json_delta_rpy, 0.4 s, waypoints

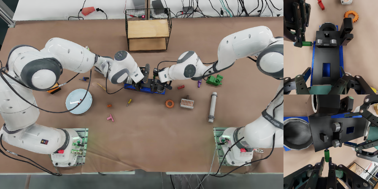R 446 -50 60, 37 45 -81, 20 82 54, 14. L 386 47 43, -2 -31 -95, -98 17 -4, 79. Camera -57 34 1055, 33 2 -94, -1 -100 -2

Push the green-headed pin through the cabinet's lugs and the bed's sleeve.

{"right": {"position": {"x": 0.8, "y": -1.2, "z": 1.7}, "rotation": {"roll": 0.0, "pitch": -0.1, "yaw": -0.1}, "grip": 0.34}, "left": {"position": {"x": -3.6, "y": 3.4, "z": -10.7}, "rotation": {"roll": -0.3, "pitch": 1.3, "yaw": -0.3}}}
